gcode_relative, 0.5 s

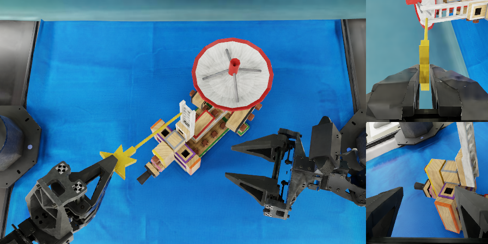R -68 -87 217, 23 95 -22, 91 -29 -30, 51. L -100 109 329, 66 -64 -39, -27 27 -92, 8. Camera -174 -5 791, 30 2 -95, 2 -100 -2

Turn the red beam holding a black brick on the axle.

T1 G91 G1 X47.6 Y-30.9 Z-30.8 A0.3 B-6.8 C-9.6 S51.5
T2 G91 G1 X0.0 Y0.0 Z0.0 A0.0 B0.0 C0.0 S0.0
